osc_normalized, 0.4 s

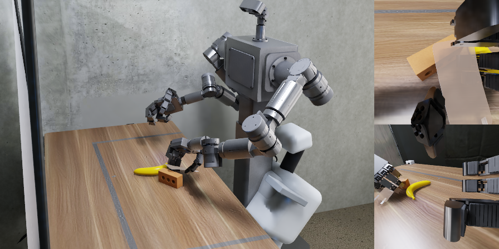R 388 -276 181, 59 76 -27, -42 58 70, 45, tips -59 -64 138, -69 -116 136, -46 -135 135, -6 -90 64. L 389 71 41, 21 34 -92, 53 -83 -19, 37, tips -56 84 127, -64 135 124, -34 142 123, -11 105 32. Camera 946 1677 875, -32 -88 -34, -94 34 0

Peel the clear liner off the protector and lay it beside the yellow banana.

[0.000, 0.000, 0.000, 0.000, 0.000, 0.000, 0.24, 0.000, 0.000, 0.000, 0.000, 0.000, 0.000, 0.000, 0.000, 0.000, 0.000, 0.000, 0.000, 0.010, -0.001, 0.012, -0.001, -0.004, 0.006, 0.46, 0.000, 0.000, 0.000, 0.000, 0.000, 0.000, 0.000, 0.000, 0.000, 0.000, 0.000, 0.000]
